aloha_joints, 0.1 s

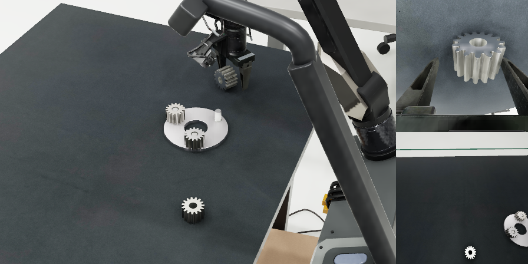R joints -21 95 -64 34 9 -75, 297 -94 24, -3 0 -100, 82 -57 -2, 77. Camera -55 1006 841, 28 -71 -65, -93 -37 0
[-0.374, 1.662, -1.124, 0.587, 0.156, -1.307, 0.81]

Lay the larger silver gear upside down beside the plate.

[-0.547, 1.675, -1.034, 0.484, 0.478, -1.434, 0.83]
